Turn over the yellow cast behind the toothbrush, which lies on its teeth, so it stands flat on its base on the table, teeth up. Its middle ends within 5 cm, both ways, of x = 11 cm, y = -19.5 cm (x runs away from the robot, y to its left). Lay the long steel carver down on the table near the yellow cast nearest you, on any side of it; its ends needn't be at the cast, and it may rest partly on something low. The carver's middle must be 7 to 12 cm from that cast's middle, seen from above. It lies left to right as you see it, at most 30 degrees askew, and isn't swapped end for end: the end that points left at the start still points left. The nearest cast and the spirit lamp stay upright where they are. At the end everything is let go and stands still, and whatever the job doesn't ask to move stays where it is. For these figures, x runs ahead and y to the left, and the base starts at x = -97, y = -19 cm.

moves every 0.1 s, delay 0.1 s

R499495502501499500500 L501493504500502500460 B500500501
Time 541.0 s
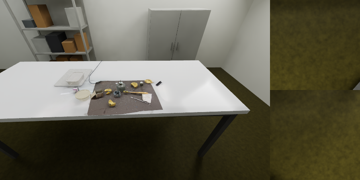C538 R603744291501595532600498501092e608641180 L399745275500594534600500501092e395634166 E500539

R494490504502498501500 L500486506501503500460
R493478509504497502500 L502472515502506500460
R492468513506495502500 L504461522502509499473
R491463516506494502500 L504457525502510499490
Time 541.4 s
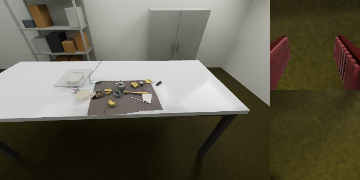C538 R603737295499593537600498505092e610641179 L401736280503593535600499494036e392634168 E500539

R491461517507493503500 L504455527503510500500
R491460518507493503500 L505455527503510499500
R491460517507494503500 L504456526502510499500
R491459518508494503500 L504455528503510500500
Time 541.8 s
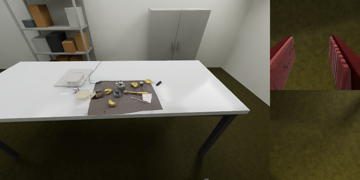C538 R600720302493589546599500516092e616639178 L404717293510592538598498479030e382635174 E500539

R491459518507493503500 L505454528503510500500
R490460517507493502500 L506455527503511499500
R490459518507494502500 L507454527503511499500
R488460517507493503500 L510455524502511499500
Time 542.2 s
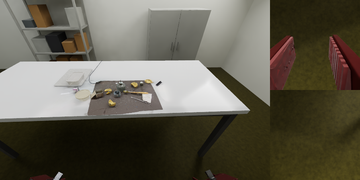C538 R597702310485583554597501526092e622638178 L408697305518590540593498463030e374636186 E500539

R487460516507493504500 L512454524502512499500
R486460514507493504500 L515454522502513500500
R484460514507492504500 L518453521503514500500
R482460514507492504500 L522453517502514499500
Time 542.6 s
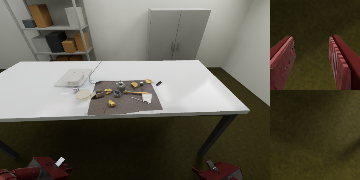C538 R593684317475576560593501537092e628637182 L414677315526589539584499446030e368636203 E500539

R481460513507493504500 L524454516502514500500
R479461512506492504500 L527455513502516500500
R478461511506492504500 L529456510501516500500
R477461510506492505500 L533457508501516500500
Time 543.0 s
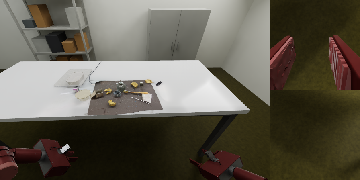C538 R586667323464568564588501548092e632637188 L426657321534588534570500428030e367635223 E500539

R475462509506491505500 L534459505501517500500
R473463509506491505500 L536461502500517500500
R472464507506492505500 L537462500500516500500e523491548
R471464506505492505500 L539463498500517500500e527490546
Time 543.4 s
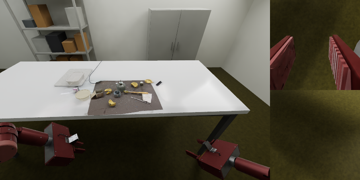C538 R576650327452559565581501559092e634637196 L441640322541588524550501413030e372630244 E500539

R470464506505491506500 L541463498500517500500
R470464506505491506500 L541463498500517500500
R469465505505491505500 L540465497500517500500
R469464505505491505500 L540464497500517500500
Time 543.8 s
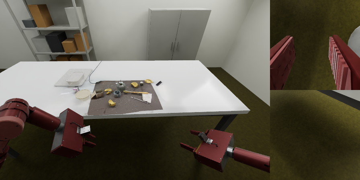C538 R566636330441552562573501568092e633638205 L457626321545588514529501404030e382625262 E500539

R469464505505491506500 L541465496500517500500
R471466505505491506500 L540465497500517500500
R472467504505492505500 L540465496500517500500
R479476503503495504500 L528475497500512500500
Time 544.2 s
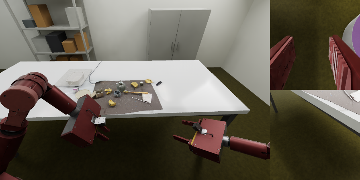C538 R552619333429541557562499578092e630639218 L476609319547588501500501400030e397612280 E500539

R486486502502496503500 L518484499500507500500
R492494501 L508494499499503500500
R496499499 L502500499
R497501499 L500502499
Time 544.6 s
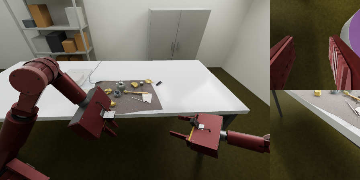C538 R548614333425538555559498581092e628639223 L483602318546588497491501400030e404605287 E500539

R497501499 L499502499
R497500499 L499502499
R497500499
hold
hold
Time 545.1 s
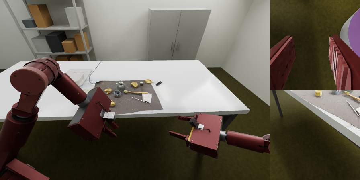C538 R548613333425538554558498581092e627640223 L483602318546588496491500400030e404606287 E500539

hold
B505501500
B510501500
B515501500
B518501500
B520501500
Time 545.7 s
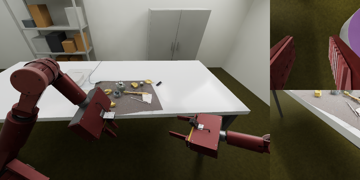C539 R543615331424538553556498583092e626641223 L480604315546588497493500400030e401607281 E500539

B520502500
B520502500
B520502500
B520502500
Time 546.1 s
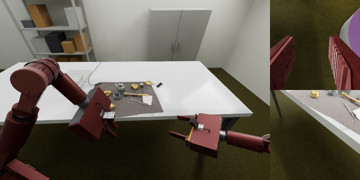C538 R544613329425538554557498582092e625639219 L480602313546588496492500400030e401605281 E500539

B520502500
B520503500
B520503500
B520503500
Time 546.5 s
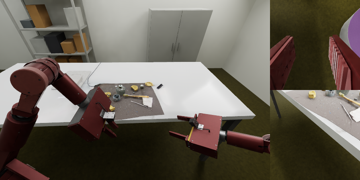C538 R540615330424538554557498582092e621642221 L476605314546588496492500400030e397608282 E500539

B519502500
B519502500
B519502500
B520502500
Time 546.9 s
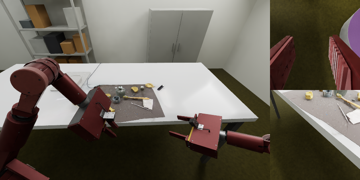C539 R543614331425538554558498581092e623640221 L479603316546588496491500400030e399606284 E500539

B520503500
B520503500
B520503500
B520502500
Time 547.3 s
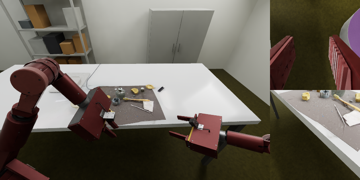C539 R544615329424538553557498582092e625641220 L480604313546588497492500400030e401607280 E500539

B520502500
B520502500
B520503500
B519503500
